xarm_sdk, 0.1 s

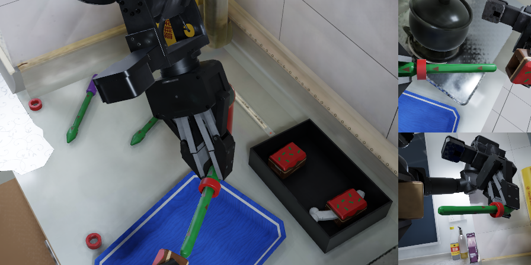R 198 -170 291, -1 98 17, -18 17 -97, 42. L 329 -59 274, -1 -61 -79, -59 64 -49, 17. Camera 90 -409 829, 35 55 -76, 85 -53 0
right.set_servo_cartesian([197.6, -170.1, 290.5, -79.9, 10.2, 2.6])
right.set_gripper_position(334)
left.set_servo_cartesian([329.3, -59.0, 273.7, -148.5, -21.4, -150.1])
left.set_gripper_position(134)

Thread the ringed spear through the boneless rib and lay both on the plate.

right.set_servo_cartesian([199.2, -170.6, 290.6, -79.7, 10.1, 2.4])
right.set_gripper_position(0)
left.set_servo_cartesian([330.2, -66.3, 290.0, -146.4, -19.8, -154.7])
left.set_gripper_position(0)
